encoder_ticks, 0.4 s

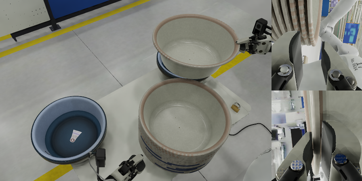R joints -74 -31 106 -107 58 41 39, 488 -309 472, 73 67 -13, -10 -8 -99, 9. L joints 96 -26 -99 -97 -59 3 -76, 360 268 336, 20 -97 -13, 3 -12 99, 20. Camera 145 430 1043, 51 -35 -78, -56 -83 0
1202,1691,3258,835,2711,2509,2496,9,3142,1751,918,939,1377,2084,1185,20

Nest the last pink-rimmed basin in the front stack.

1313,1733,3105,857,2742,2445,2720,0,3154,1781,932,939,1353,2062,1199,20
